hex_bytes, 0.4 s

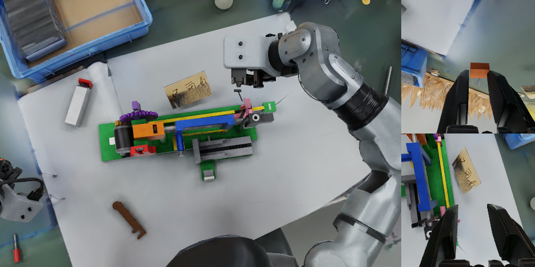R 66 631 228, -54 84 9, 2 -9 100, 31. L -392 728 59, -27 83 49, -67 20 -71, 19. Camera 824, 0 98 18, 100 0 0

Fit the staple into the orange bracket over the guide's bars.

8008008008008008009B975853E7F194A81D4CAFFF
